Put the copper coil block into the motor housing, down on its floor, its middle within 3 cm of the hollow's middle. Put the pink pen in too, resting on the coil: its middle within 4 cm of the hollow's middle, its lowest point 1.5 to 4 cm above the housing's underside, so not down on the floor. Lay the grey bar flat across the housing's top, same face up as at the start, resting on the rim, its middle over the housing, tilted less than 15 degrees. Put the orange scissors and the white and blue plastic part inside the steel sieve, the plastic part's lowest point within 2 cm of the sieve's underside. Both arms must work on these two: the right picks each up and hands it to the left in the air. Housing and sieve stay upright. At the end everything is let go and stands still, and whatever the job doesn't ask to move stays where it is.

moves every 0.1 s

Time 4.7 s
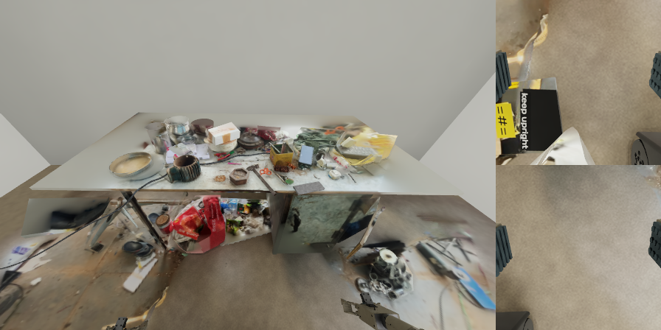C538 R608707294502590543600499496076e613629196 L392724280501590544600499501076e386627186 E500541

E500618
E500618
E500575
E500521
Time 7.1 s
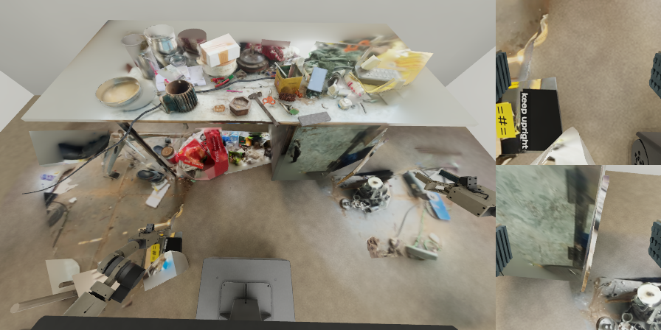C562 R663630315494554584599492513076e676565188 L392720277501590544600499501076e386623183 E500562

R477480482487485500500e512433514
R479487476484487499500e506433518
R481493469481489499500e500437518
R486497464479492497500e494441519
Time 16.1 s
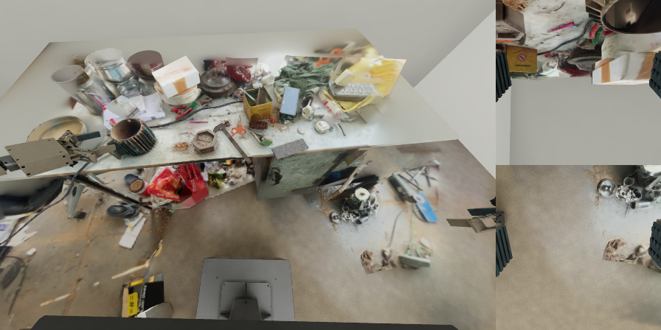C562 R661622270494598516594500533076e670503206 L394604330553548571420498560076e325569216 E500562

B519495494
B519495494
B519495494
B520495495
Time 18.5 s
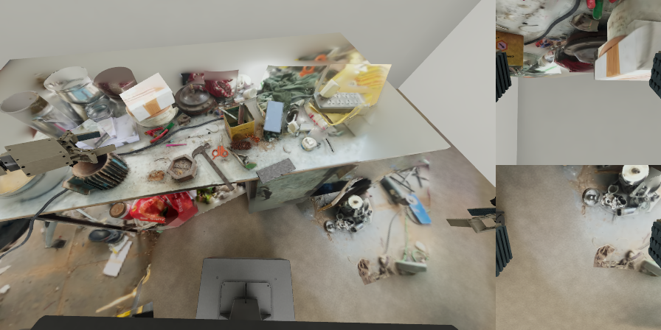C562 R657625274494598516594500533076e667506211 L391608334552548571420498560076e322573219 E500562

B520495495
B520495494
B520495494
B519495494
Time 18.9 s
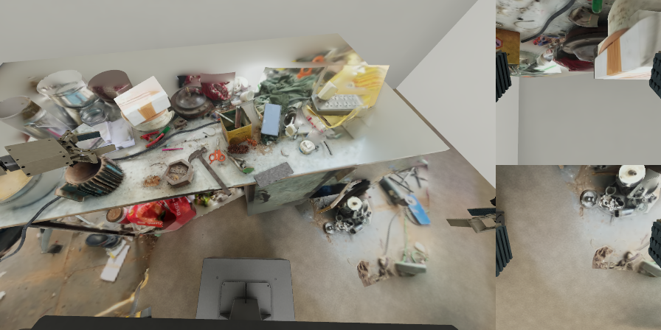C562 R655622271494598516594500534076e665503208 L388604330552548571420498560076e320570215 E500562

B519495494
B519495494
B520495494
B520495494
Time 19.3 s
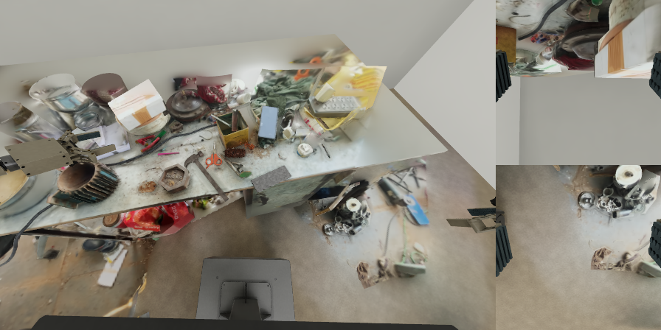C562 R655620271494598516594500534076e664501208 L387602329552548571420498560076e319568214 E500562

B520495494
B515496496
B510497498
B506498499
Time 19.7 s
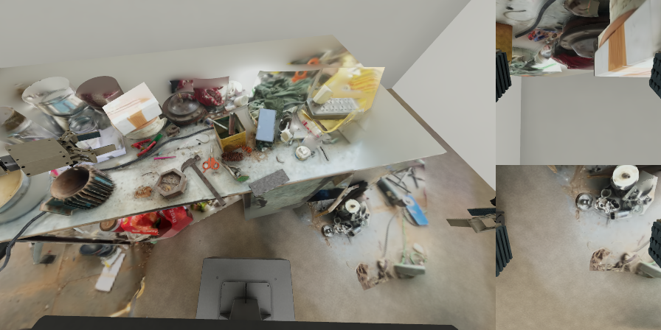C562 R654619269494598516594500533076e664500206 L388601328552548571420498560076e319566213 E500562

hold
hold
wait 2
L499502499499500501500e499496501
L498506496497502505500e498489504
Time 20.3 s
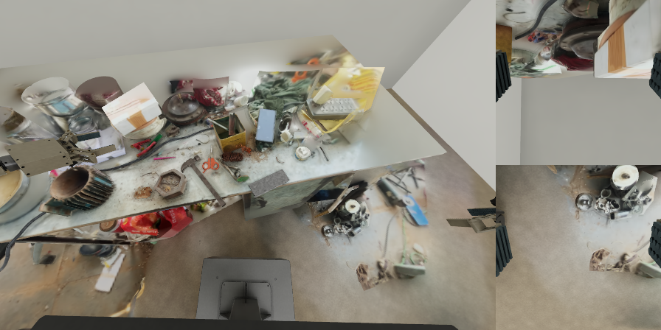C562 R654619269494598516594500533076e664500206 L387602328552550570420498561076e319564214 E500562

L497511491495505510500e496481508
L495514488492508514500e496474513
L495517485490510517500e497469519
L495515483490511519500e500465523
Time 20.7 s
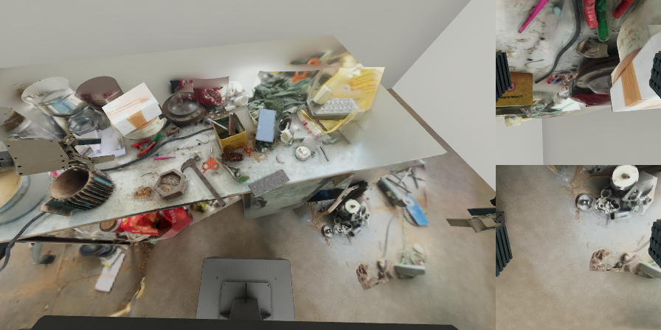C562 R654619269494598516594500533076e664500206 L385608322546568556431488571076e318553221 E500562

L497516480488513520500e504463529
L502516478486515521500e508464536
L505510478487516522500e513466541
L509509476487517521500e518471542
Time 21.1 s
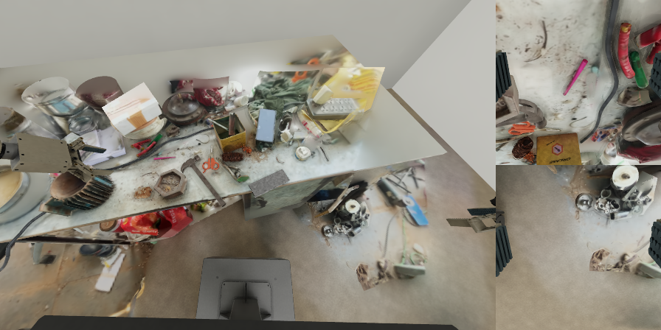C562 R654619269494598516594500533076e664500206 L386614312530590532454485587076e323538236 E500562

L513507477487518519500e522477544
L517505477488517517500e526483543
L520503477489516515500e528489541
L520502477490516513500e528494537
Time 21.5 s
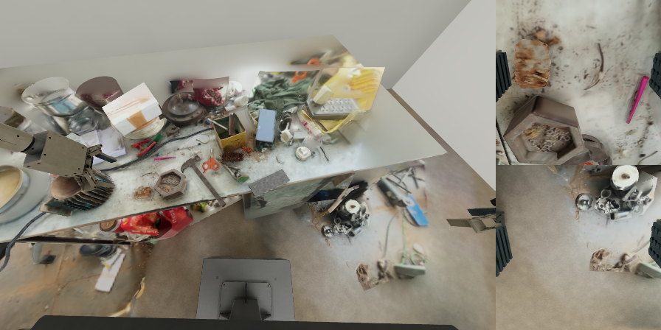C562 R654619269494598516594500533076e664500206 L393615301511599510481492598076e334531253 E500562

L520501479492514511500e526498531
L517500483493511508500e523500525
L513501487495508505500e517501518
L508501492497505503500e510501510
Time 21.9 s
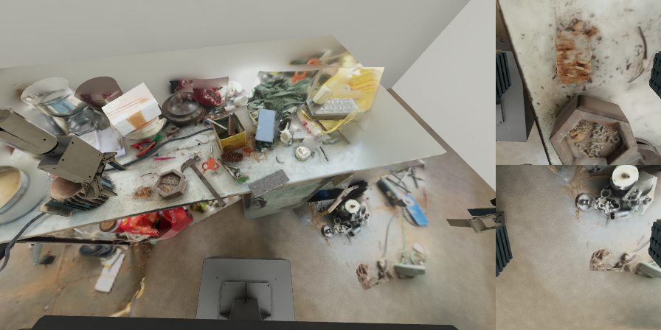C562 R654619269494598516594500533076e664500206 L399615295501600500496500600076e342531263 E500562

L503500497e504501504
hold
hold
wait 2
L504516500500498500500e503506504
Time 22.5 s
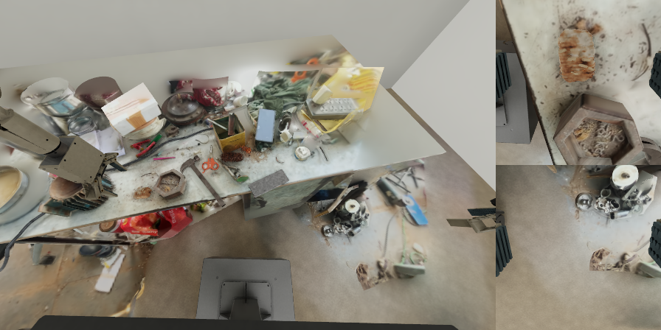C562 R654619269494598516594500533076e664500206 L400617294500600500496500600076e344532264 E500562

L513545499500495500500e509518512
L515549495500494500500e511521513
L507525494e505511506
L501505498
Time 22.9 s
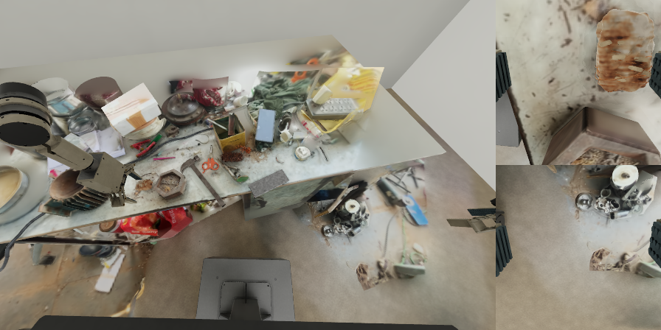C562 R654619269494598516594500533076e664500206 L404630293500600500490500600076e346537268 E500562

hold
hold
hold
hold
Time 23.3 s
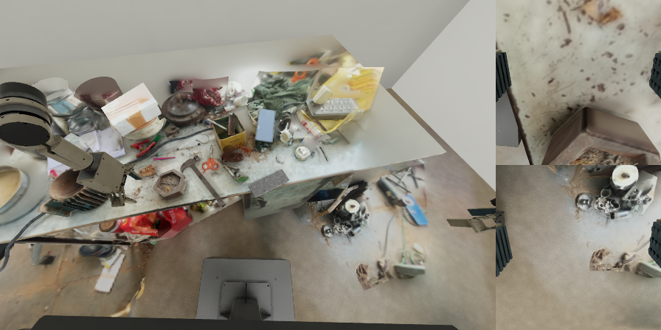C562 R654619269494598516594500533076e664500206 L404630293500600500490500600076e346537268 E500562

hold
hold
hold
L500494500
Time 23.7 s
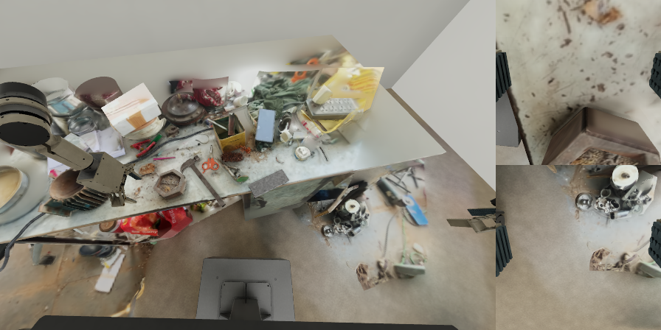C562 R654619269494598516594500533076e664500206 L404630293500600500490500600076e346537267 E500562

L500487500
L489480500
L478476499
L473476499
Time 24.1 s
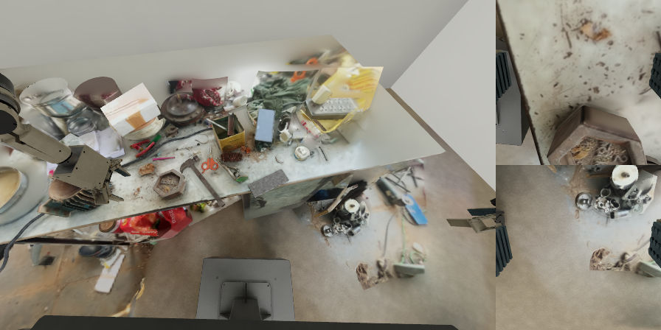C562 R654619269494598516594500533076e664500206 L397621293500600500490500600076e342534263 E500562

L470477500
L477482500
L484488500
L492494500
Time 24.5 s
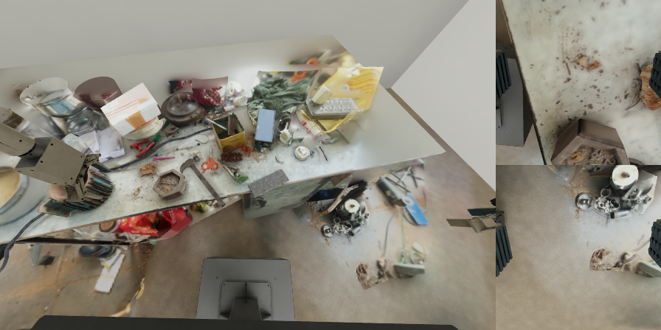C562 R654619269494598516594500533076e664500206 L388614293500600500490500600076e336533257 E500562

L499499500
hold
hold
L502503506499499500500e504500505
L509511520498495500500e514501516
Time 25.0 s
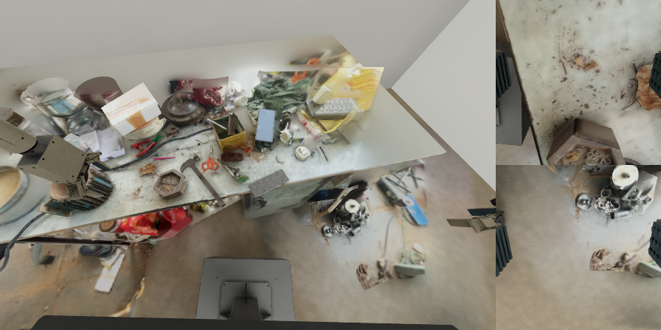C562 R654619269494598516594500534076e664500206 L389615295500600499488501599076e338533259 E500562

L516521535498491499500e525503527
L520529545499488500500e533507533
L519533547500488501500e537510533
L517530540501490501500e533511526
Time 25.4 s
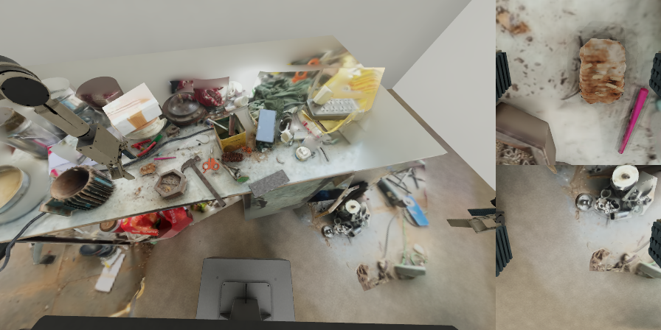C562 R655619269494598516594500533076e664500206 L398627314501600499472501596076e351536271 E500562

L511519525501494501500e522508516
L504508509e508504506
L500502501
hold
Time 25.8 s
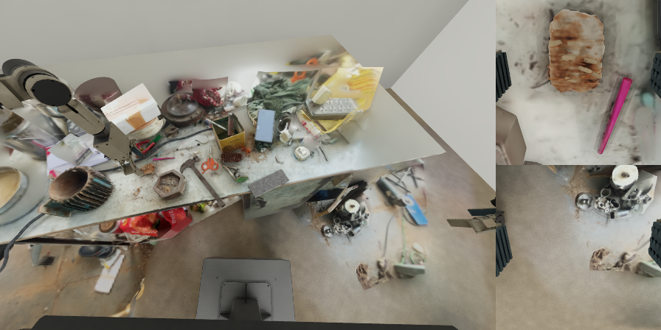C562 R654619269494598516594500533076e664500206 L400630318500600500468500595076e356538274 E500562

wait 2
L501507499500500500478
L501513499500500500478
L500514498500500500484
L500514498
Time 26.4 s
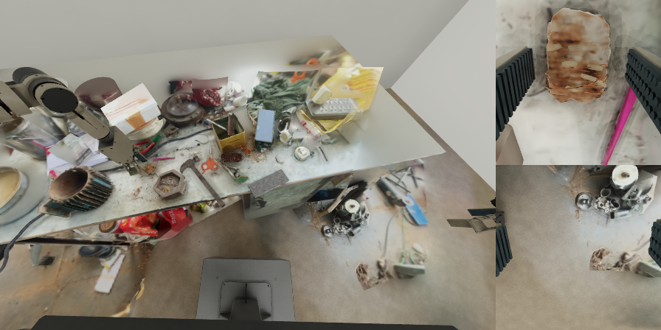C562 R654619269494598516594500533076e664500206 L400635318500600500468500595054e356540274 E500562

L500510499
L500504500500500500460
L500501500500500500460
L500500499500500500460
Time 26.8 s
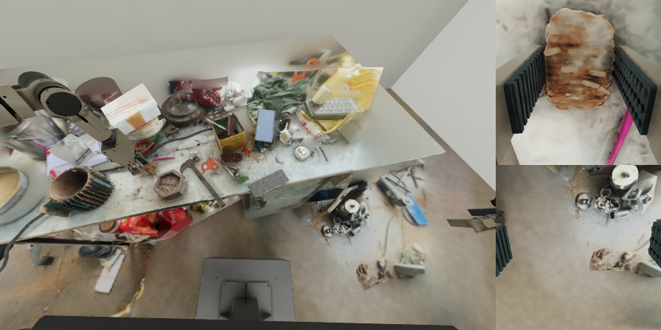C562 R654619269494598516594500533076e664500206 L400637318500600500468500595039e356541274 E500562

L500500499500500500461
L500501500500500500461
L500501500500500500461
L500493500
L500486500
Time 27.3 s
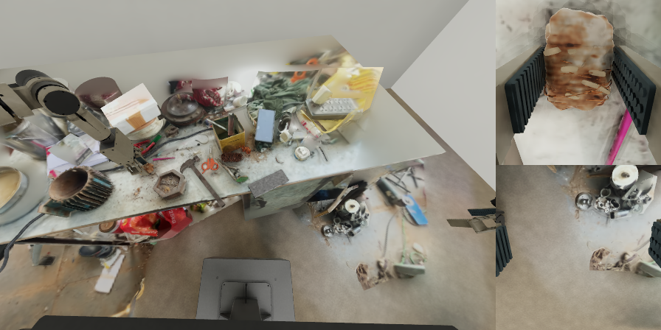C562 R654619269494598516594500533076e664500206 L400635318500600500468500595039e355539274 E500562

L498474499
L495465498
L482465492
L469467485
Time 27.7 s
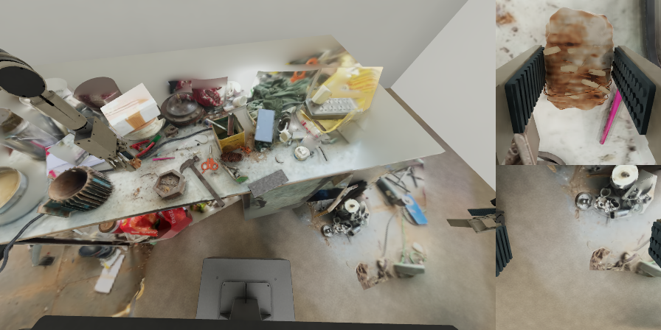C562 R654619269494599516594500533076e664500206 L394621315500600500469500595039e350533270 E500562

L468471485
L471475486
L478481489
L484487493
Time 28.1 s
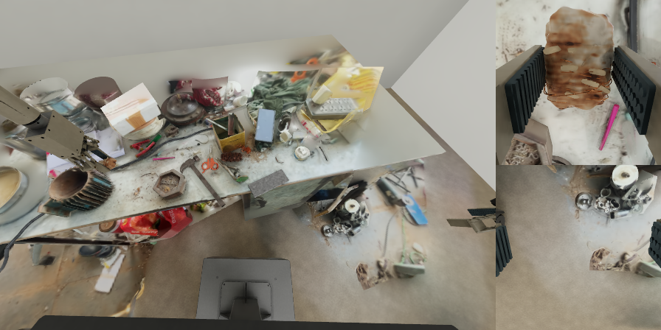C562 R654619269494599516594500533076e664500206 L383611309500600500468500595039e341531262 E500562

L492493497
L498498500
hold
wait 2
L491499497e495503495
